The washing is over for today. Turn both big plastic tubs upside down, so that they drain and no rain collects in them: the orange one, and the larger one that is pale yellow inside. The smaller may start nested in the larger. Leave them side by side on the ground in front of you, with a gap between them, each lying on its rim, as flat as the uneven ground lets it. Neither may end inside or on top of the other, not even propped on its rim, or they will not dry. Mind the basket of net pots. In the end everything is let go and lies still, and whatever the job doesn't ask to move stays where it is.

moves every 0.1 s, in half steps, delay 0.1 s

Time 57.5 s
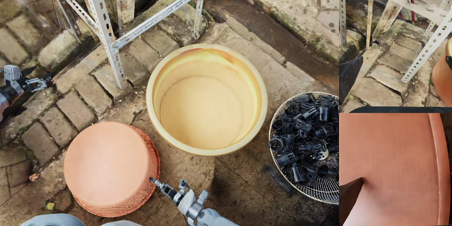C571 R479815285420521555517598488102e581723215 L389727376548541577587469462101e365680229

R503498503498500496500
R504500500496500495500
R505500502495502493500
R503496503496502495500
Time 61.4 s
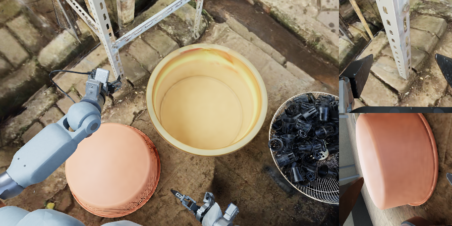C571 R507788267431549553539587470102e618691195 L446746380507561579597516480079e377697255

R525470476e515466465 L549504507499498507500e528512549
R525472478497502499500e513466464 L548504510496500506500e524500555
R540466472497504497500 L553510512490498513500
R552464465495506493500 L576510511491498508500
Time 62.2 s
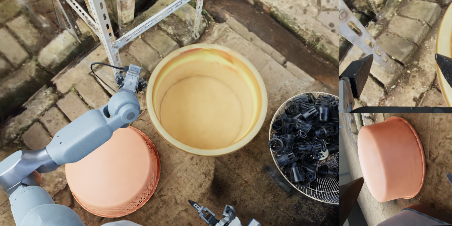C571 R524776256438556555542583463102e626671182 L468751383497571570595524480079e395702277

R527478476 L543500514491502504500
R527478476497504497500 L530498515489502500500
R542474467496506495500 L533504512480502500500e518444566
R554472459493508494500 L540494522480502500500e523432575
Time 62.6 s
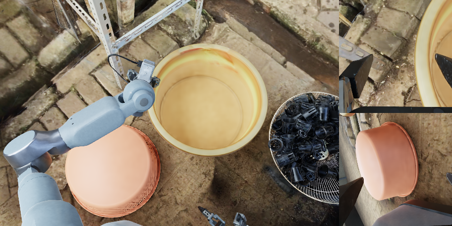C571 R532771250442560556543580459102e627660176 L478753384498580560595521475079e401696290

R530482474497504497500 L519492520491500499500
R506494489 L514498518486502493500
R497498497 L524510511471506488500e503412553
L507500527472504486500e499384559
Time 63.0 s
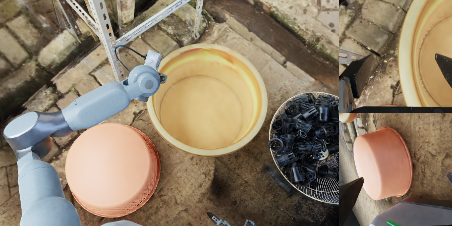C571 R536769247444561556543579457102e627653173 L484754385505589546595510469079e404683300

L495500533476504484500
L483518527474504485500
L482528523474504485500e524382540
L475528522483502490500
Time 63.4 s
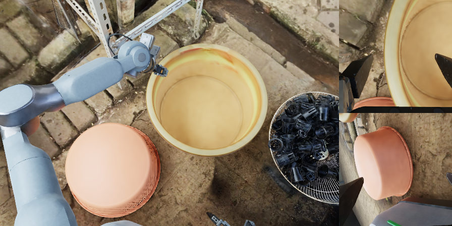C571 R536768247444561556543579457102e627653173 L486758387521594526593489465079e405663309

L473522523492500497500
L487522510492500497500e522472515
L496516506494500496500e523474514
L493510509497500497500
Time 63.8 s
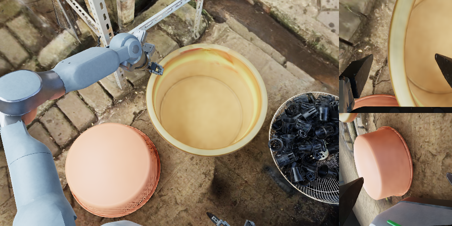C571 R536768247444561556543579457102e627653173 L483763390525595520592483466079e409654313

L494512507494502496500
L498512505494502496500
L494512507497500497500
L495506504
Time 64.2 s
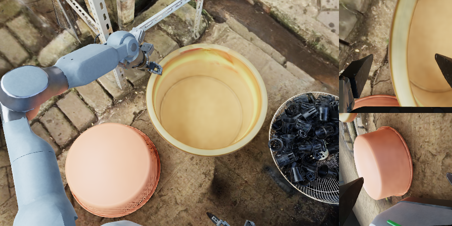C571 R536768247444561556543579457102e627653173 L483765391528595517592479466079e412651314

L496504502e514482507
Le514482507
L497498503
L502496504
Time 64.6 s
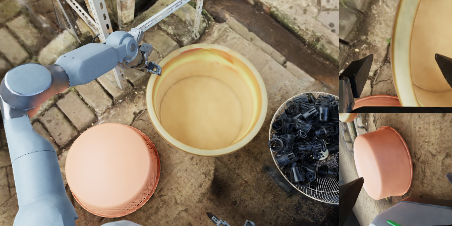C571 R536768247444561556543579457102e627653173 L482766391528595516592479466079e413650315

L503498501
L503496501
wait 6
L503530501498502501500
L506558504
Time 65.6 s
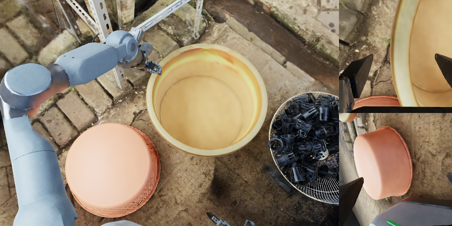C571 R536768247444561556543579457102e627653173 L484768391529594516591478465079e415651316

L502562499
L498552501
L502544506e540510511
L503542503e542506512
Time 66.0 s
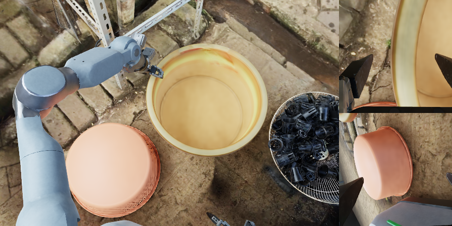C571 R536768247444561556543579457102e627653173 L485779391529595515591478465079e421655317

L496530506
L497520508
L501522502
L503520501e527504506
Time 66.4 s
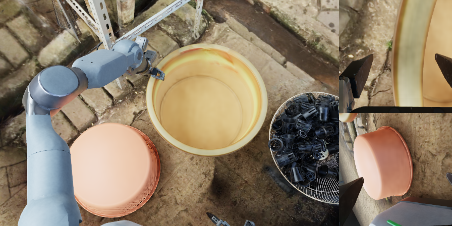C571 R536768247444561556543579457102e627653173 L486783392528595515591478465079e426657318

L501518502e528500505
L498516505
L501512506
L501514502
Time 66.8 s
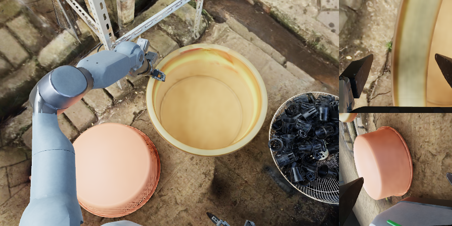C571 R536768247444561556543579457102e627653173 L486786393528595516591479465079e430657319

L499510498498502501460
L500506500498502501460e512500502
L498504501500500500460
L498502501501500502460
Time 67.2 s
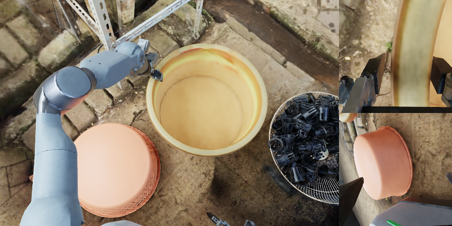C571 R536768247444561556543579457102e627653173 L487787392529595514591478465037e431658319

L494500502501500502463
L491500504501500502468
L491500504501500502468
L491500504501500502468
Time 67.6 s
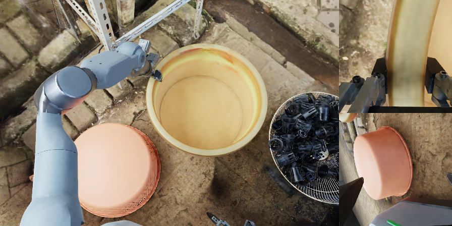C571 R536769247444561556543579457102e627653173 L487787392528595514591479464033e431658319

L491500504
L491500504
L493500503
L493500503
L494500502
L494500502
L494500502
L494500502
L494500502
L494500502
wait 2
L468466492503494507490
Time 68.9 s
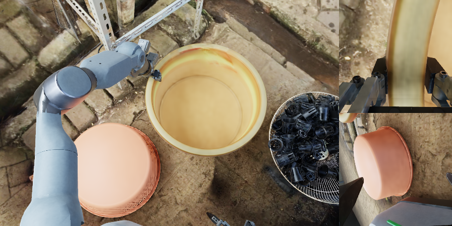C571 R536768247444561556543579457102e627653173 L486787392528595514591479464033e428655319

L438430483507488517490
L445398484510490518490
L478388483507496517490
L502382495507502517490
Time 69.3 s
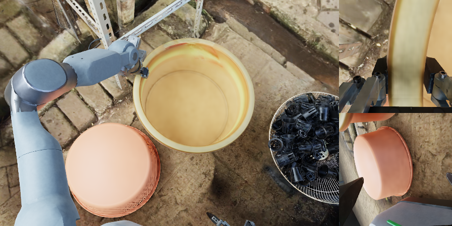C571 R536768247444561556543579457102e627653173 L469768390507597522596500471033e420641317

L506380508509506520490
L521382528509512522490
L536384543509518522490
L554398551511522521490
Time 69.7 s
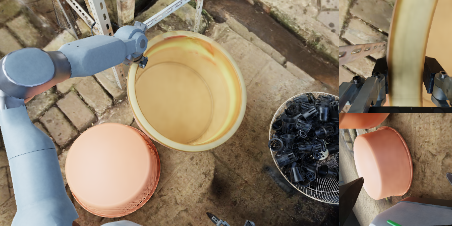C571 R536768247444561556543579457102e627653173 L470746396491596528591519463033e428626316

L555408557514524522490
L559422557514528522490
L558426558516530522490
L553440551514530518490
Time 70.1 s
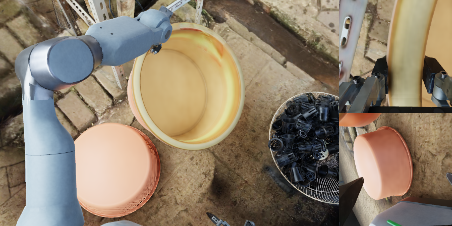C571 R536769247444561556543579457102e627653173 L481734405484591538579535449033e445616315

L554450544513528514490
L543466529510520509490
L552468525509522507490
L562464528512530508490
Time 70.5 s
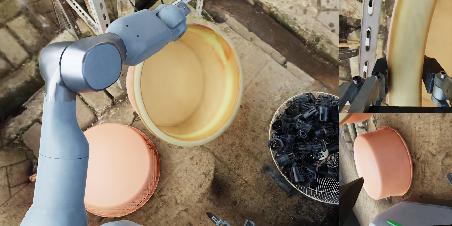C571 R536769247444561556543579457102e627653173 L488727411483587547565545439033e457612313

L552472519509522505490
L552476510508522503490
L564472512511530506490
L574468505512538508490
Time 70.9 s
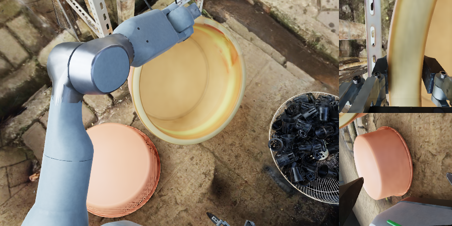C571 R536769247444561556543579457102e627653173 L499723415489582556550553432033e461610312

L573470497511538506490
L567472489512536503490
L570472481512536503490
L567472469512538503490e477476492
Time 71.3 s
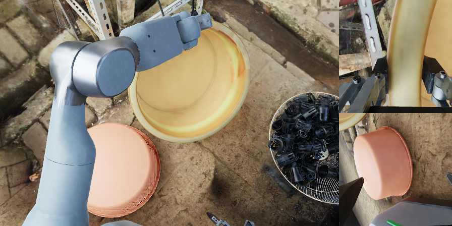C571 R536769247444561556543579457102e627653173 L512717413503576565524563426033e461605309

L563470464512538503490e463478496
L560470452511536500490
L564468442512538497490
L557468434512538497490e452474490
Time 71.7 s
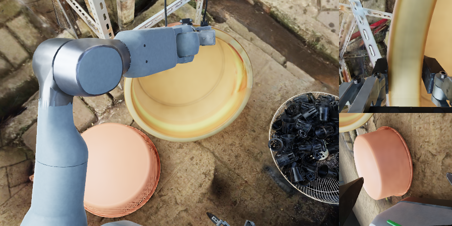C571 R536769247444561556543579457102e627653173 L522712404520569569503570429033e455601308

L541470434513534499490e439482496
L530480452507520497490
L535480446511524495490
L540470437517532495490
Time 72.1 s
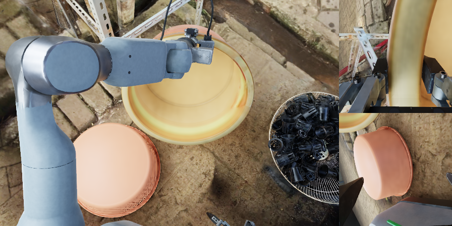C571 R536769247444561556543579457102e627653173 L527710395532564570492575434033e447599307

L532472453522532495490e451502502
L530480474524530494490e453520512
L534482483524528490490
L540480481523530488490
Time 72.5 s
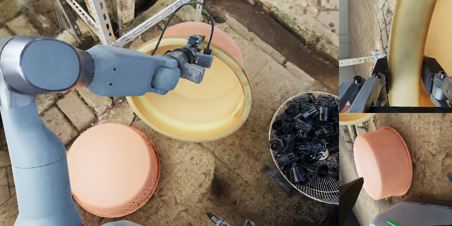C571 R536769247444561556543579457102e627653173 L532705389550550571482586452032e440600308

L532480484525528487490
L526482489527524486490
L524486490526522484490e483542522
L525482492527522482490e483550522
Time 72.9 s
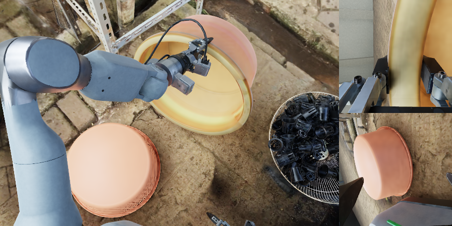C571 R536769247444561556543579457102e627653173 L537703386569529566483595475032e438608312

L521478498525520478490
L521476498527520477490
L516482502527518477490
L515484504527518477490
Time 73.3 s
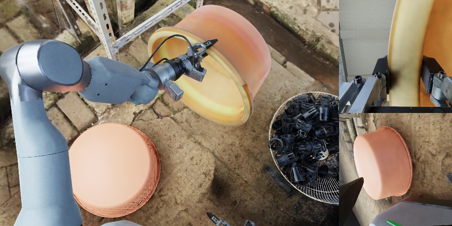C571 R536769247444561556543579457102e627653173 L539701384580509559493600493032e437618316

L515486504527518476490
L514486507528516473490e507590521
L516490506529512470490e508606518
L517488508527508467490
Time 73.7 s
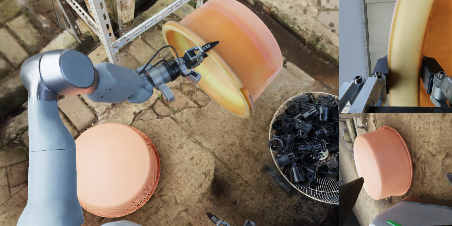C571 R536769247444561556543579457102e627653173 L541703384586483547513598513032e441639320

L521494508529504466490
L527500506529500466490
L532510504528492468490e533648481
L536516502528486468490e540658466
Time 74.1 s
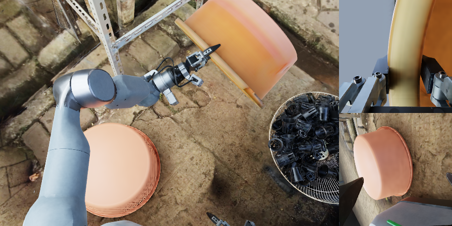C571 R536769247444561556543579457102e627653173 L546707383582461541529591529032e448662318

L535522507524474470490
L542528502525470476468
L508522479515482485466
L470512461507492491465e464540483
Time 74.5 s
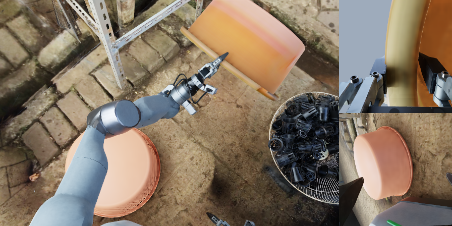C571 R536769247444561556543579457102e627653173 L553716380569444546535582546036e455686310

L461502475502496495465e446522495
L467508473497496493490
L472508455499500494490
L478506459
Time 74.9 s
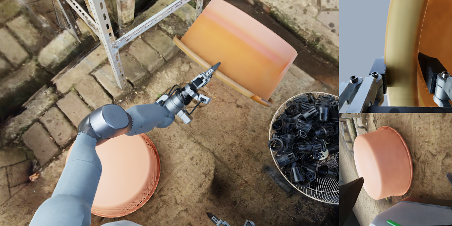C571 R536769247444561556543579457102e627653173 L544721372569444546535581547036e446691308

L477516466493498499490
L474528459488498503490
L480526463488500503490e439516485
L484528463489502505468e438524477
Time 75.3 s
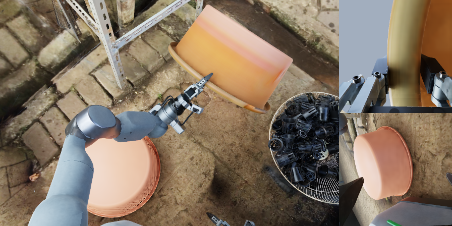C571 R536769247444561556543579457102e627653173 L539726365571449548532584543032e436693307

L475530472486496504469
L475534472488496503468
L489524481492500501490
L492522486493500503490e469520478
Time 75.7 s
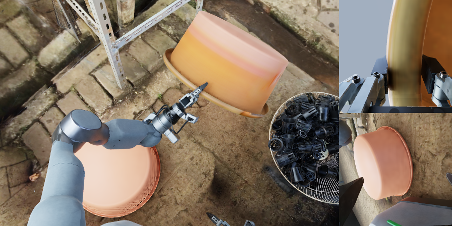C571 R536769247444561556543579457102e627653173 L535731360571452551530587539034e429695304

L490522487493498503490e463522475
L483522492492496501490
L492518491493498503490
L493514494494498502490
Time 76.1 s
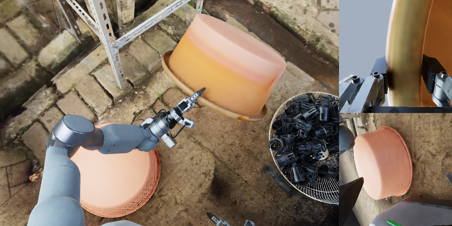C571 R536769247444561556543579457102e627653173 L533734358573456553528589536035e424698301

L494516492e480518478
L494516492494498502490e476520475
L490514498494496501490
L493510499
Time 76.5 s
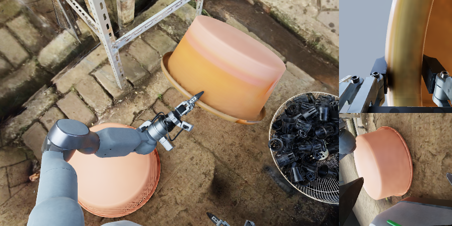C571 R536769247444561556543579457102e627653173 L531737355573458553526590535035e421699298

L497508499
L499504503e492506492
Le492504492
L500502504
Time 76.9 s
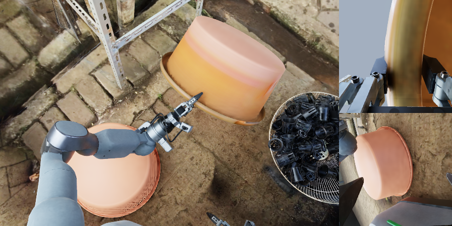C571 R536769247444561556543579457102e627653173 L531737355573458553526590535035e420700297

L500502504
L500502504
L500502504
L502502504
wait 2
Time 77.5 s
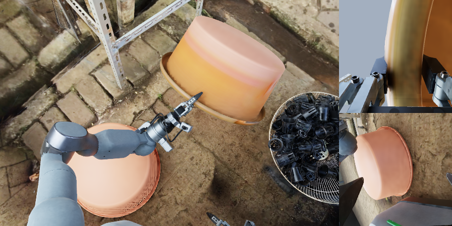C571 R536769247444561556543579457102e627653173 L531737355573458554526590535035e418700297

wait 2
L488518488485498506514
L477534473475498513510
L470538465475496513519
L478526459477492508513
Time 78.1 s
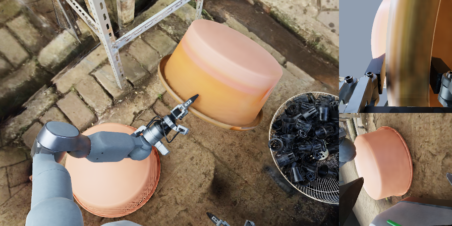C571 R536769247444561556543579457102e627653173 L525745353573474563516596521052e411698295

L485524461477488508513e461502475
L485530465480486509507e467508473
L485526470482482508509
L486528473483480507506
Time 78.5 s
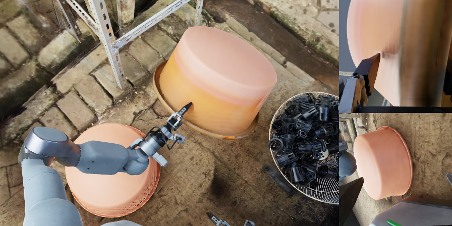C571 R536769247444561556543579457102e627653173 L520754348565491576505600507065e406699291

L488530472483480507509
L487536475482480510505
L483544475489476505509
L478550475494472502506e486620310
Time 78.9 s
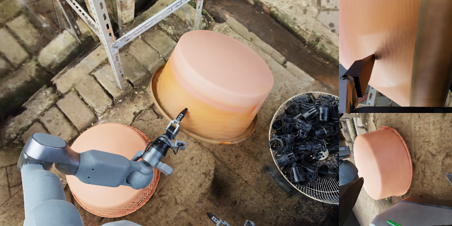C571 R536769247444561556543579457102e627653173 L517760344554500584500600499076e406706280

L475564476496470502511e500634263
L447574494496458502508e533616273
L442568501495466504505e537568349
L468568507494480502510
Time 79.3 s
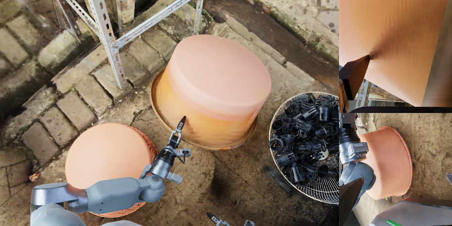C571 R536769247444561556543579457102e627653173 L513772339537503593499600497089e410723253

L496560521498488501508
L510552513500492500505
L515548520502496499506e560522478
L521554528e568520486
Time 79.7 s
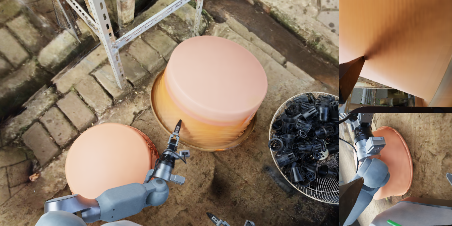C571 R536769247444561556543579457102e627653173 L513785343531504595499600496099e420729246

L515550524
L513550525499500503500
L518556527496500502500
L519542520
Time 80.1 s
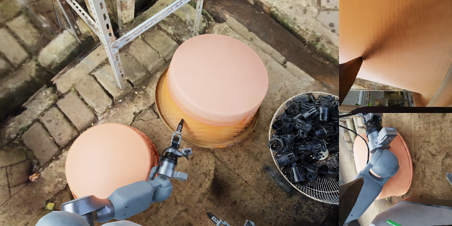C571 R536769247444561556543579457102e627653173 L516798347530507595498600493102e432731246

L512540508494502502500
L507542501493502503500
L509524501
L513516494494502501500
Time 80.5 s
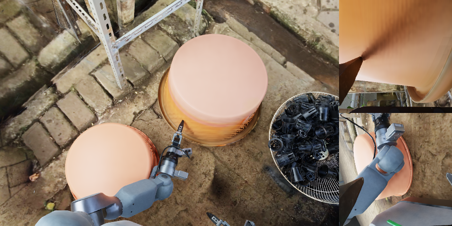C571 R536769247444561556543579457102e627653173 L516806347530512595496599489102e437732247

L510518493492502501500
L509510492494502501500
L509508490492502501500
L509504490493502503500
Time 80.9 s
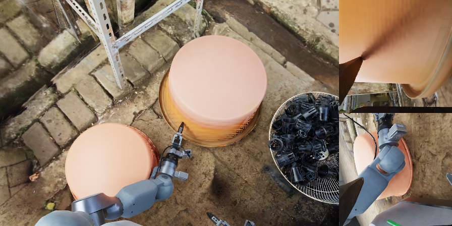C571 R536769247444561556543579457102e627653173 L515812346530520593493598481102e437732247

L509498492496502500500
L512498493497502499500
L509500492494502501500
L509500490490502502500
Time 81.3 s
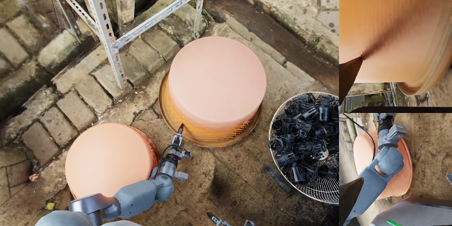C571 R536769247444561556543579457102e627653173 L515815344529527592491596475102e434732247

L510492493494502501500
L514486496
L512486497
L511488500
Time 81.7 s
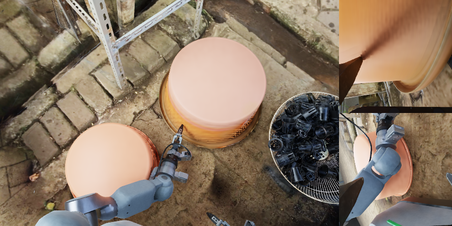C571 R536769247444561556543579457102e627653173 L515815343529530591490595471102e432731247

L511490500
L511490500
L511490500
L511488500
L511488500
L511490500
L509490501
L509490501
L509490501
L509490501
L510488493500502500500
L511488484496504502500
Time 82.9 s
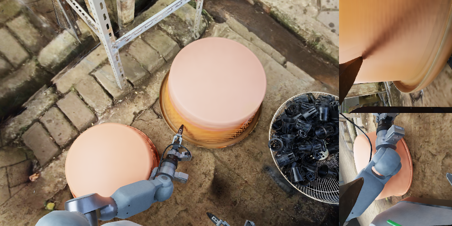C571 R536769247444561556543579457102e627653173 L515814343529531591490595471102e430731246

L500488465490502502500
L488490453486500504500
L489468450484502503500
L490448452483502505500e436486467
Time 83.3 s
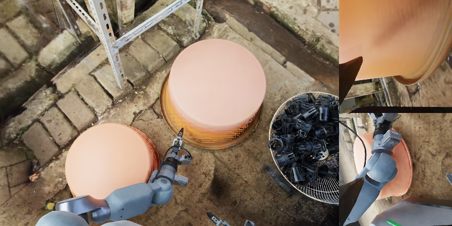C571 R536769247444561556543579457102e627653173 L513811335528540587487592462102e422729243

L496420471490504502500e448488440
L498406486494502496500
L486404497494504501500
L488404497494510502500e442474488
